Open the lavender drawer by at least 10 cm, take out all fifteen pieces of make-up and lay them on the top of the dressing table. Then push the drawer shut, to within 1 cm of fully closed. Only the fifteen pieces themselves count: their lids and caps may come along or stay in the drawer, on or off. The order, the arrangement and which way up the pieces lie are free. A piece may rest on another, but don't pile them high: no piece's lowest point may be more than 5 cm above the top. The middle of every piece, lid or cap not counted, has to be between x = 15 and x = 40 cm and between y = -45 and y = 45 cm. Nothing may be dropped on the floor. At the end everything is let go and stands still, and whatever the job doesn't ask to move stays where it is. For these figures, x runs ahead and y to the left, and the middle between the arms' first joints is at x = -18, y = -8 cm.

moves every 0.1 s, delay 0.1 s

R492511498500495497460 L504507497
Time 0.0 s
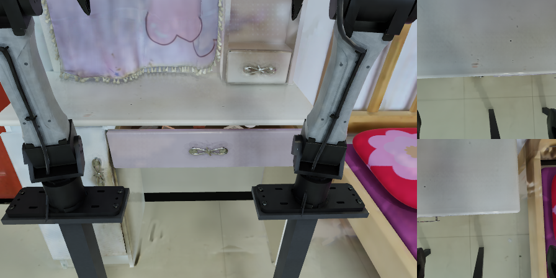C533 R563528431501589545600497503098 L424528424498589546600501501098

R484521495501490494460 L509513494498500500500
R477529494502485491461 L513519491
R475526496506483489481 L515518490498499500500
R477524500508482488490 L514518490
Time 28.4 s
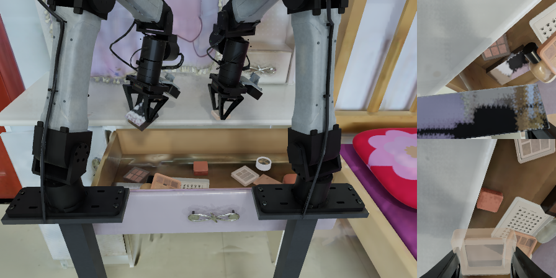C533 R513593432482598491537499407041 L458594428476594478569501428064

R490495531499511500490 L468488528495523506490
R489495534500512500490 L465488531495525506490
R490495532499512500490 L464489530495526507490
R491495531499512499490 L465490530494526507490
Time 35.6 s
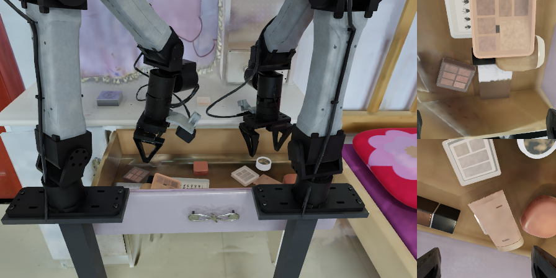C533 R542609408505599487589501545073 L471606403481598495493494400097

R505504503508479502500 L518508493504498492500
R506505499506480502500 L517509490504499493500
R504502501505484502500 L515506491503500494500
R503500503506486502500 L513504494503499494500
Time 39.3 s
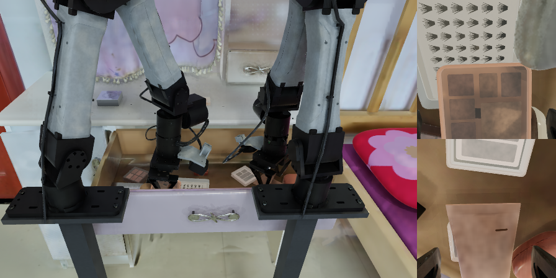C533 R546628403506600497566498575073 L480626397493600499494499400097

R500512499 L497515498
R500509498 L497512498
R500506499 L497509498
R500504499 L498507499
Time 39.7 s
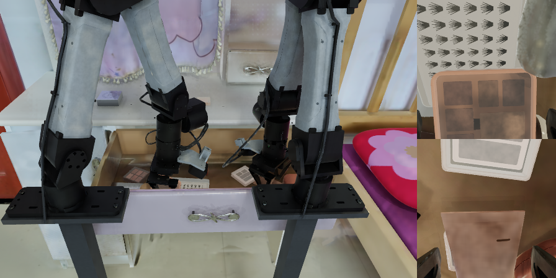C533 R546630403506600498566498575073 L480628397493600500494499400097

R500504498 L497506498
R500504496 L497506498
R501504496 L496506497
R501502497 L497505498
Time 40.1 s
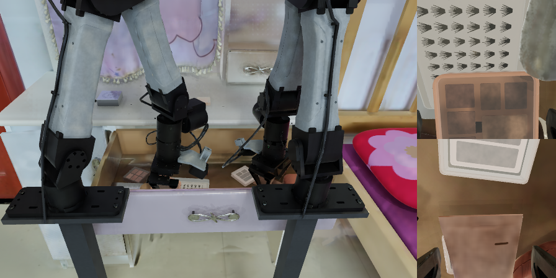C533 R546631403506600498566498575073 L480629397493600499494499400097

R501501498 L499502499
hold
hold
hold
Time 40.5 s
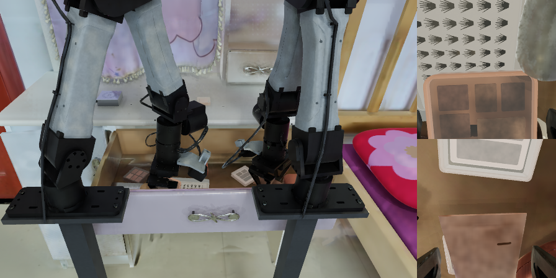C533 R546631403506600497567498574073 L479630396492600498494498400097

R500500499500499500468 L500500501500500500468
R500500500500499500468 L500500501500500500468
R500500500500499500483 L500500500500500500483
R500500500500499500492 L500500500500500500492
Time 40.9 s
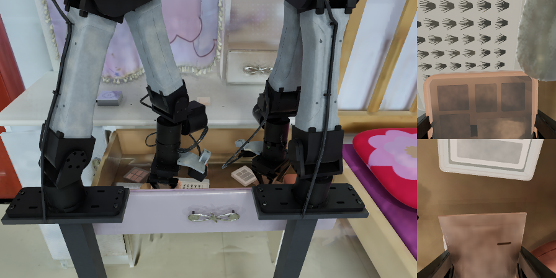C533 R546631402506600497567498574050 L479630396492600498494498400073

R500500500500500500492 L500500500500500500492
R500500500500500500492 L500500501500500500492
R500492500 L501486500
R500484500 L501471500
R500473501 L498455503501497500490
R500466502 L496443508502494498490
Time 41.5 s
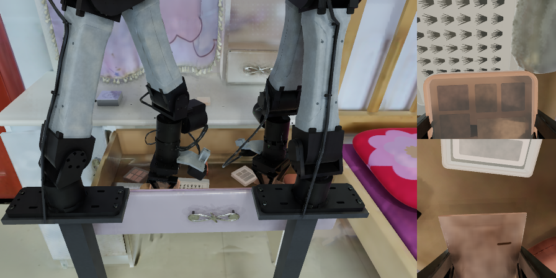C533 R546628402506600497567498574050 L479625396492600498494498400073

R501463505499498500490 L485441512503487498490
R503463507498496499490 L473443514502480498490
R507463513496492498490 L465445514501476498490
R511463518496489498490 L465446514502475498490
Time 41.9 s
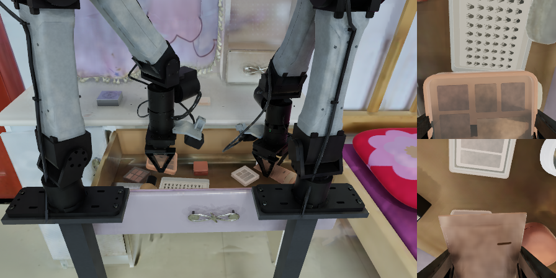C533 R546617407506600500565497576050 L474607403497600503511503401073

R514463522496487497490 L467449516502475497490
R514462523497485497490 L468452518502475496490
R513463522497484497490 L468460520502476496490
R513464520497485498490 L469467520503477496490
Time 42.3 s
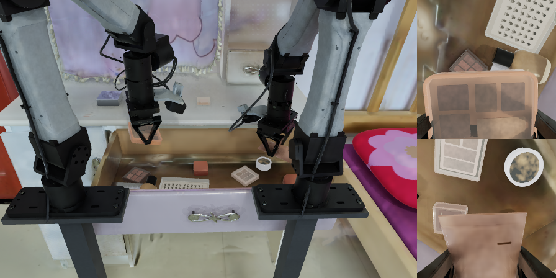C533 R549607417508600500556496583050 L463593411499600506537506407073

R511472512496488498490 L478476514503484497490
R511473513496488498490 L479480516503485496490
R512472517495486497490 L478480522505484495490
R510478514496489498490 L483483520505487496490
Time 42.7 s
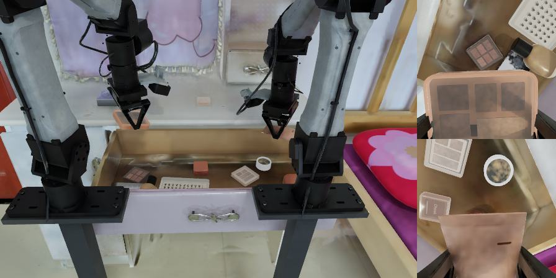C533 R552598424509600500546497589050 L455588417501600507553506416073

R511478518497489498490 L482486523505486496490
R512479517496488498490 L480491525504485496490
R512479523496488498490 L474493532505482496490
R512480525498488498490 L471494537506481496490
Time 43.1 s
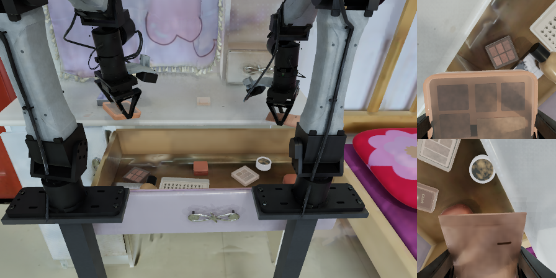C533 R555593432510600500536497593050 L447586423502600510566506425073

R511485521497488498490 L473494539507482496490
R511487519497488498490 L473493540508482495490
R511489521497489498490 L472493541509482495490
R512489522498489498490 L471493541509481496490
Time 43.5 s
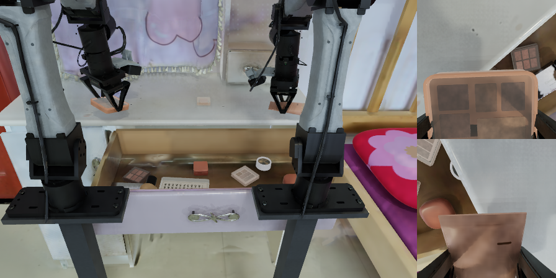C533 R557590440511599500526497596050 L437587433503599512579505439073

R512491523498490498490 L471493541508481496490
R512493523498490498490 L472493541508481496490
R511494524498490498490 L471493541508481496490
R511495524498490498490 L470493541509481496490
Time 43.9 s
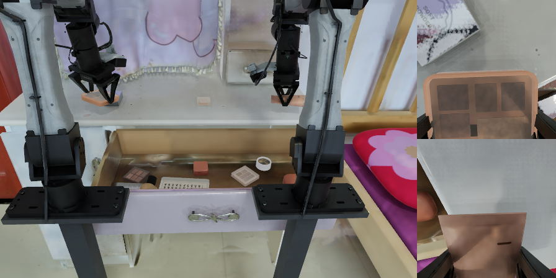C533 R560589449512599501518497598050 L427587444503599517589505456073

R511496523498490498490 L470493541509481496490
R512496523498490498490 L469492541509480496490
R512496523498490498490 L469492541508480496490
R512496524498491498490 L468492541508480496490
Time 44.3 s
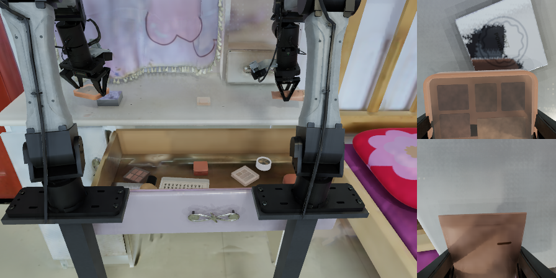C533 R562589458513599501509498600050 L417588455503598522596503473073

R512498523498490498490 L468494540508479496490
R511501521498490498490 L469495537508479496490
R509501512497492498490 L479495527506485497490
R508504508497494499490 L483501523506488498490
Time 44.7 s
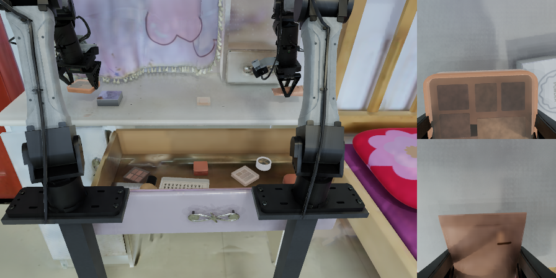C533 R564591466514599502500498600050 L408589464501597525600501492073

R507506507498495499490 L486506521506490499490
R507507508499496499490 L485510521506491499490
R506505506 L486505518506493500490
R506503506 L489502516506495500490
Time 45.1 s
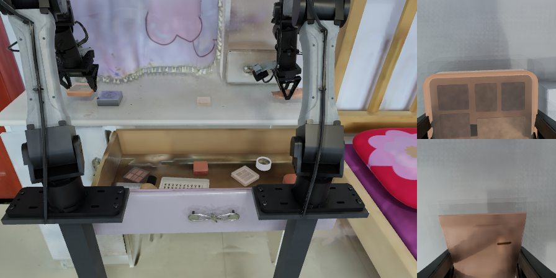C533 R565594467514599500496501600050 L406595467501597525600499499073

R506502506 L492499515507496501490
R506503506 L493501514506497501490
R505505505 L494504512506498501490
R505506503 L495506509504498501490
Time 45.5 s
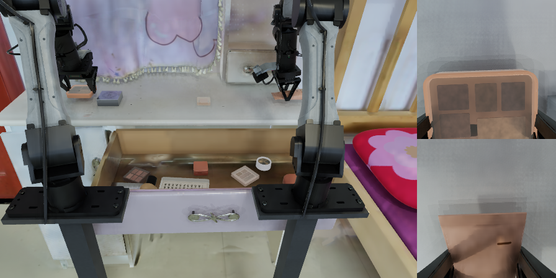C533 R565595468514599501495499600050 L404596469500596528600500501073

R505506502 L495507507504498500490
R505506501 L495507506503498500490
R505507500 L496507506503498500490
R505506499 L496505505503498500490
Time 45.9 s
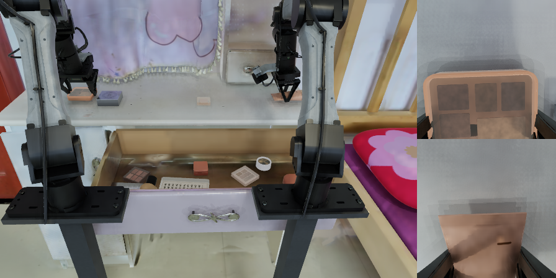C533 R565596469514599502495499600050 L404598469500596528600500501073

R505504499 L496502505503498500490
R505502499 L496500505503498500490
R505502499 L496500504503498500490
R505502499 L496500504503498500490
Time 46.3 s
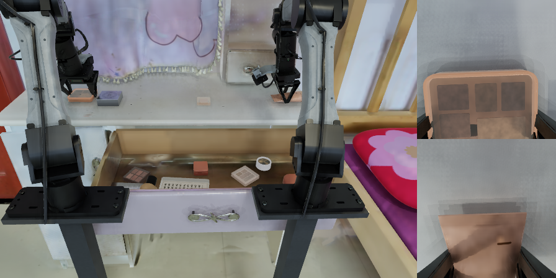C533 R565597469514599502495499600050 L404599470500596529600499501073

R505502499 L496500504503498500490
R504502499 L497499503
R502501499 L498499501
hold
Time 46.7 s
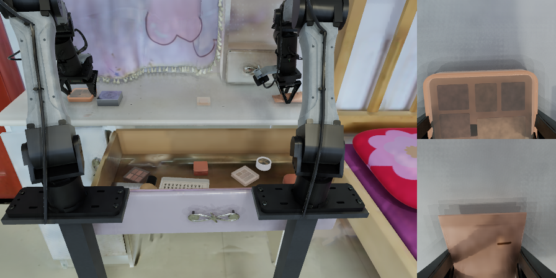C533 R566597469515599502495499600050 L404599470500595530600499503073

hold
hold
hold
R500500499499500500520 L500499500500501500517
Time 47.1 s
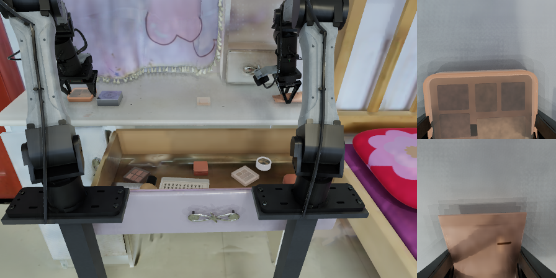C533 R566597469515599502495499600050 L403599471500595531600499503073

R500500499499500500520 L500500499500501500517
R500500499500500500514 L500499500500501501512
L500498501
R499498500 L500498501
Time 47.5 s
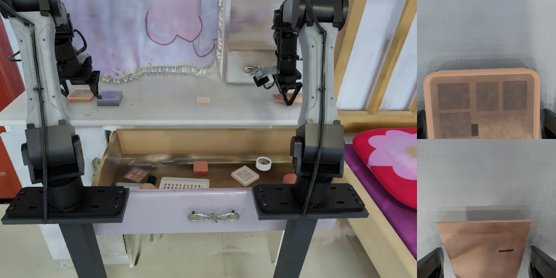C533 R566598469515599501495500600069 L403600470500595531600499503088

R499498500 L500498500
R499484500 L500483500
R499469500 L500469500
R498452497501501500500 L502450496
R497441494502502500500 L503435494
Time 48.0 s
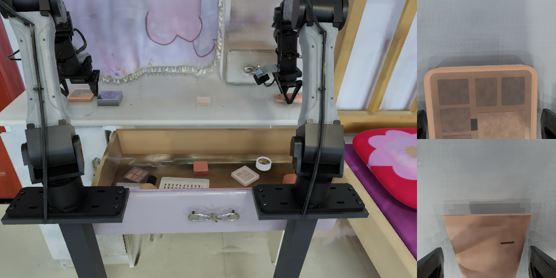C533 R566594469515599501495500600069 L403596470500596529600499503088

R495452484506509499500 L509445480501501502500
R492463478510515499500 L514464468499501502500
R490477474513521499500 L517487457497501501500
R489486480516523498500 L518501454495501501500
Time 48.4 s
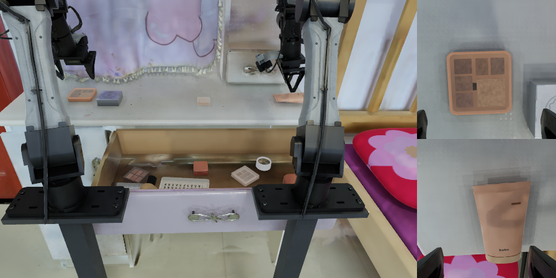C533 R566584461516599501505498600069 L406583462500595531600499503088

R487492485519524498500 L517503458496502501500
R488493489521525497500 L516498465499502503500
R489491490523526497500 L516495468502502503500
R490490492524526497500 L516495468502502504500
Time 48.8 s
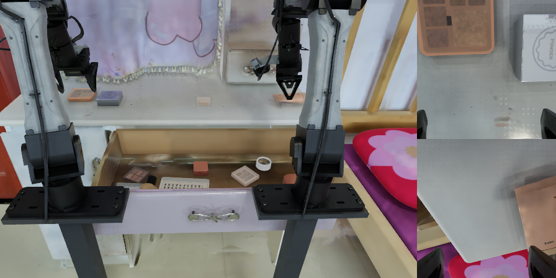C533 R562585450521598507526488596069 L412586447501597524600499502088

R490490492524526498500 L515496467502502503500
R490491493524527498500 L515497468501502503500
R490493493524527498500 L515499467501501503500
R490495493524527498500 L515499466500501503500
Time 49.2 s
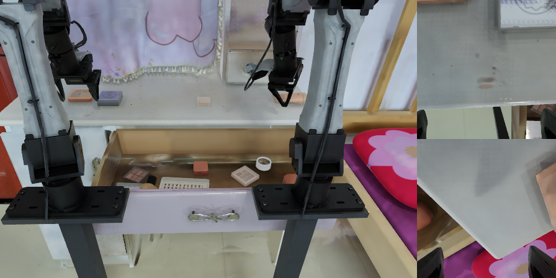C533 R559586442528595516545472585069 L417587435500597524600500500088

R490497493524527498500 L515500465500501503500
R491497494524528499500 L514500465500501503500
R492498495524528499500 L515501464
R492500496524528499500 L515502463499500502500
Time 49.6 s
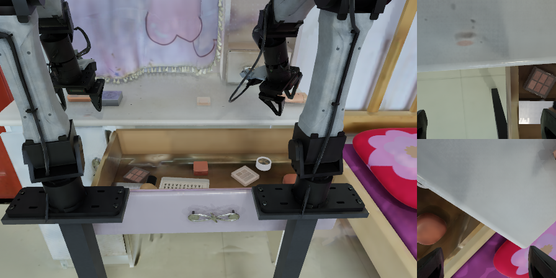C533 R556588435536591522561459568069 L423588422499597523600501498088

R491502496525526503500 L515502463
R491504496527524508500 L516503461497499502500
R490505498528523511500 L516504459496499502500
R488505502529522513500 L517505458496499502500
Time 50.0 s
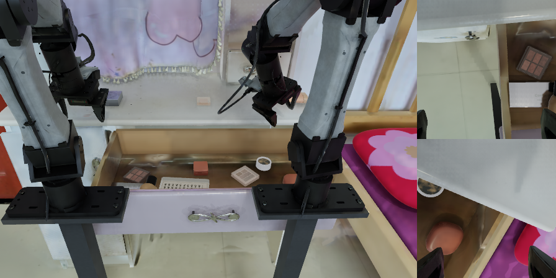C533 R554593428540588527574452547069 L428589411498597524600503496088

R486507505529521514500 L518508458495499502500
R486509506529521514500 L519510459495499502500
R485510508530521514500 L522513462495498502500
R484511510530521515500 L524515464495497502500
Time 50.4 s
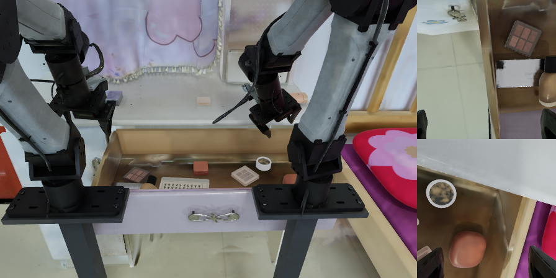C533 R551600423537585536584452525069 L436591399498598522600504492088

R484511511531522516500 L526518470495496502500
R485511512531522516500 L526520474495494502500
R484512512531522516500 L526522482495493502500
R485513512530522516500 L527522489497492503500
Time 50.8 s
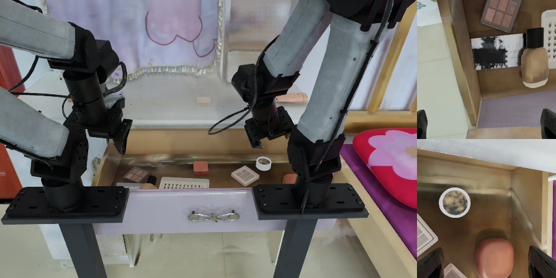C533 R548609420536581545591458502069 L447598390499599517599504486088

R484512512531522517500 L528523498499491503500
R484511513532522518500 L529524503500491502500
R486502516527518515500 L518515507503490501500
R486499517527517515500 L518513509504491500500
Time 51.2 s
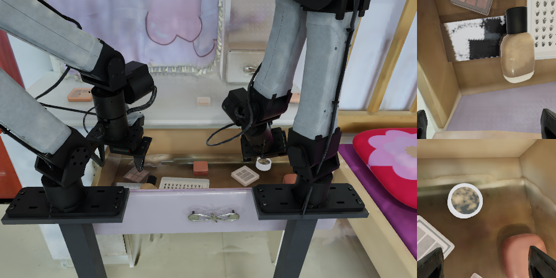C533 R546617417538577552593467482069 L456606387496599511599506486088

R486497517526516515500 L519511510505493500500
R488502511523514513500 L519514506503495502500
R492498509519512511500 L513509506503496501500
R492496511519511510500 L511505509504495500500
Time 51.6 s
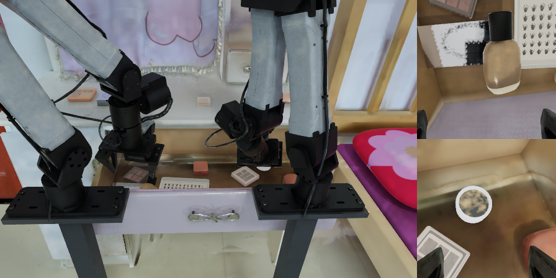C533 R544621417538572558592477468069 L462610388495599511599506489088

R491495511518510510500 L510504508503496501500
R493497508516509508500 L510505506502497502500
R493496508515508508500 L510503506503498501500
R493496508514508507500 L510502508503498501500
